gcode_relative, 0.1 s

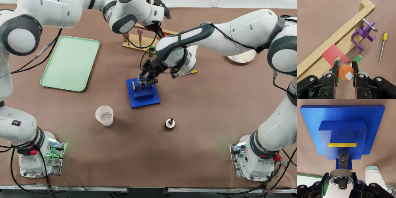R 320 31 138, -15 64 -76, -97 -24 -1, 44. L 534 -64 246, 28 -43 -86, -85 -52 -2, 22. Camera -262 6 1100, 44 -1 -90, 1 -100 2

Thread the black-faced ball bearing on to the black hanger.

T1 G91 G1 X0.6 Y1.3 Z-6.2 A0.2 B0.1 C0.2 S4.1
T2 G91 G1 X-0.1 Y0.4 Z0.6 A0.1 B0.1 C0.3 S0.3
